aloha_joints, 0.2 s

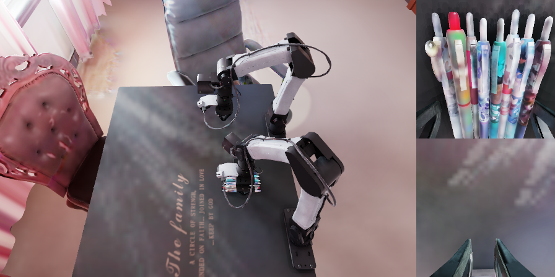R joints -2 84 62 -68 0 -2, 239 -239 115, -2 0 -100, 0 -100 0, 25. L joints -51 100 55 -46 0 -51, 172 17 19, -2 2 -100, 0 -100 -2, 92. Camera 316 455 948, -1 -57 -82, -100 2 0
[-0.890, 1.747, 0.957, -0.807, -0.003, -0.892, 0.94, -0.035, 1.466, 1.077, -1.193, 0.001, -0.038, 0.26]

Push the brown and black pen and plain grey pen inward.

[-0.890, 1.673, 1.065, -0.969, 0.004, -0.891, 0.95, -0.035, 1.466, 1.077, -1.193, 0.001, -0.038, 0.26]
